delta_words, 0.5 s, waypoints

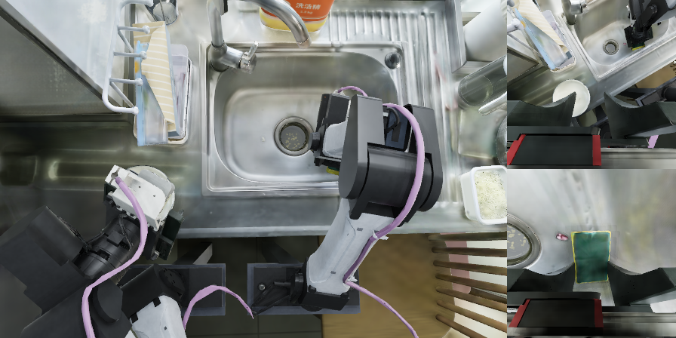R 266 822 132, 53 84 13, 83 -48 -27, 61. L -121 542 16, 39 62 68, 87 0 -50, 59. Camera 698, 5 99 13, 100 -5 0

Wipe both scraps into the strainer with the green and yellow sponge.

R right 7 down 23 near 3 tipnear 2 ccw 2 tipright 2 close 13 L right 0 open 1
